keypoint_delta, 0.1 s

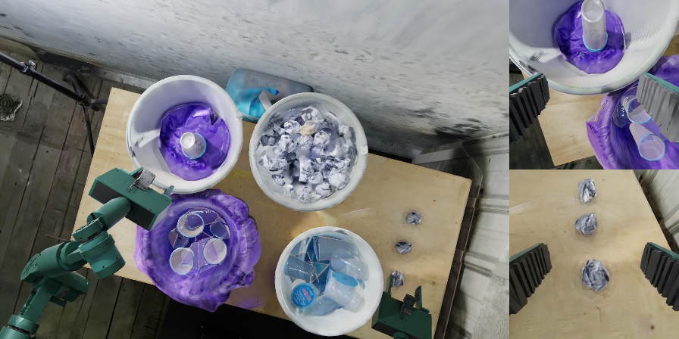R 442 1287 -294, 30 69 65, 93 -5 -37, 80. L -241 1050 9, 18 94 30, 86 0 -51, 79. Camera 1384, 0 100 4, 100 0 0

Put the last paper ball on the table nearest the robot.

R500487500496502501505500498 L502500500497500501504501495
